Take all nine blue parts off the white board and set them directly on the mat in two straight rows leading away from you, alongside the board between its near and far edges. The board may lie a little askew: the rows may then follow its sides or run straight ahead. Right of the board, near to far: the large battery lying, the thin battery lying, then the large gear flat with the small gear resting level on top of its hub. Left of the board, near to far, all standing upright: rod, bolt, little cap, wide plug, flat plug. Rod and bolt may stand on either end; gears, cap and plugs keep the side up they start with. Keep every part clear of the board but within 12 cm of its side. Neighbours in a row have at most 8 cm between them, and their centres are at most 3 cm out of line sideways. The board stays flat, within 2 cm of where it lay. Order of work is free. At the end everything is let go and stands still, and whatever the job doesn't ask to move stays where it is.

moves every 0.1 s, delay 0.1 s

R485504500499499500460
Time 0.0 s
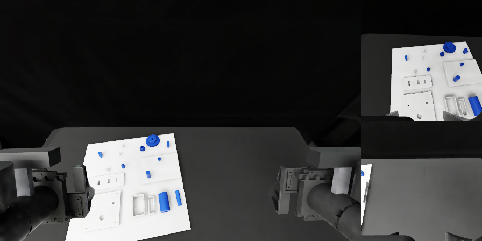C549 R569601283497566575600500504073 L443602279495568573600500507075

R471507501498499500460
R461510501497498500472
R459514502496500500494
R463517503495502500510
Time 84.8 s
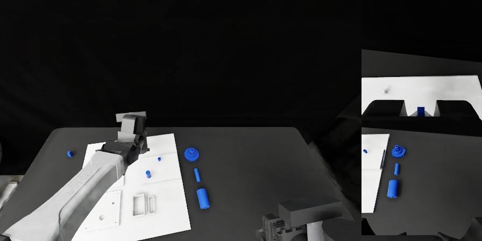C549 R558615263488572568598500518049 L463639334487569571599502517009

L469477499507501499491
L469475499508502499491
L464477494508502499491
L472479497507502499491
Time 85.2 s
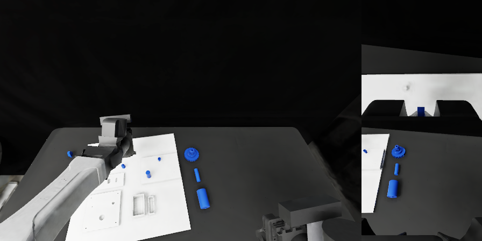C549 R558615263488572568598500518049 L451639331486570571598502518009

L469479497507501499491
L468480497507502499491
L464481493507502499491
L471480496507502500491
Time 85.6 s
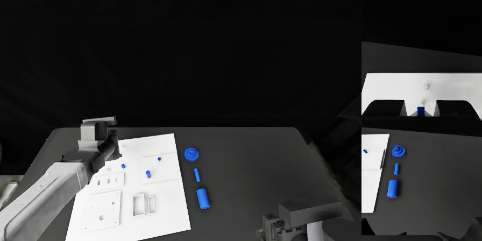C549 R558615263488572568598500518049 L440639328486569571598501518009

L469479497507502500491
L469480497507502500491
L465481493506502500491
L472481495506502500491
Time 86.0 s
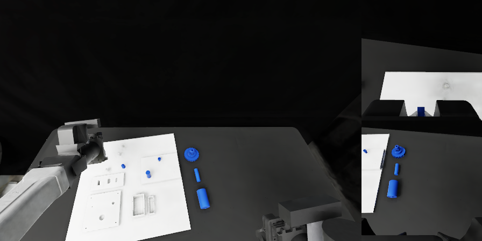C549 R558615263488572568598500518049 L428639325486569571598501519009

L469481495506502501491
L468481494506503501491
L464482492506503501491
L471482494506502501491
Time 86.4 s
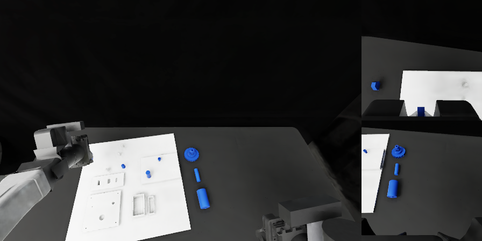C549 R558615263488572568598500518049 L417638322485569571598500520009

L469484494506502501491
L469485494506502501491
L465486493506503501491
L472487495505502501491
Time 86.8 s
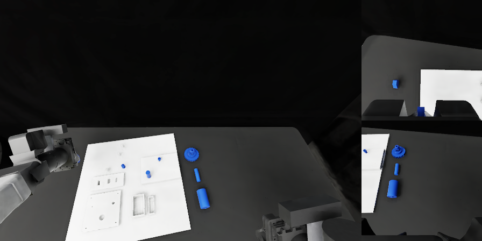C549 R558615263488572568598500518049 L406638318485568571598500521009

L472497496505502501491
L474506497505503501491
L476512498505503501491
L483525499503503501491
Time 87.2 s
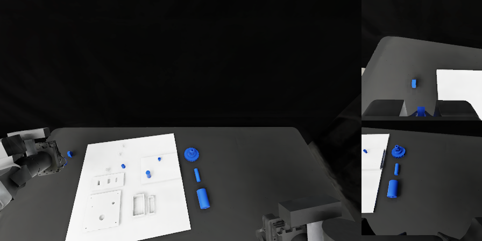C549 R558615263488572568598500518049 L396638316485566573598500521009

L489534499
L497531502
L499524503502502500491
L499512506504501501491
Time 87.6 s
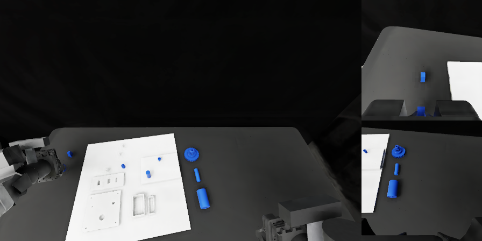C549 R558615263488572568598500518049 L392648314486568572598499520009

L499506507505501502491
L499503506504501502491
L499503504503501501491
L500503503
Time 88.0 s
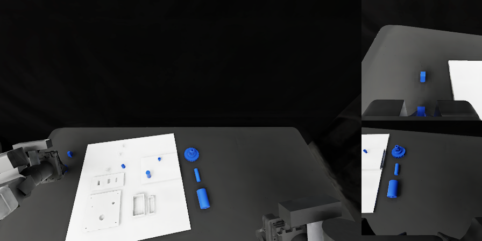C549 R558615263488572568598500518049 L392650315485566574598500520009

L501503502
L501503502502501500518
L501503501501501500518
L501503501501501500517
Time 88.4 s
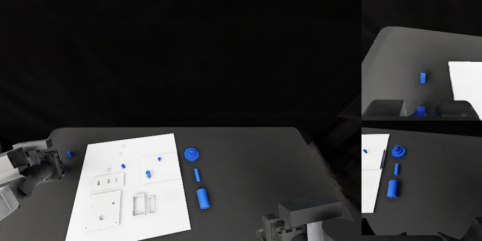C549 R558615263488572568598500518049 L392650315485565574598500520019

L501502501
L501492499
L501482498
L502471488
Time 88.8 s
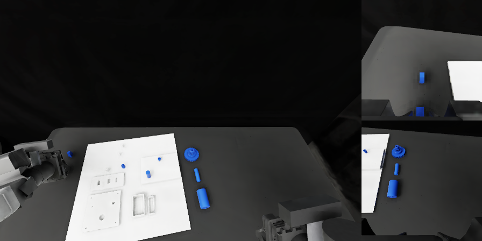C549 R558615263488572568598500518049 L392651315486565575598500519027

L504460478
L504458474
L502461476
L501474480
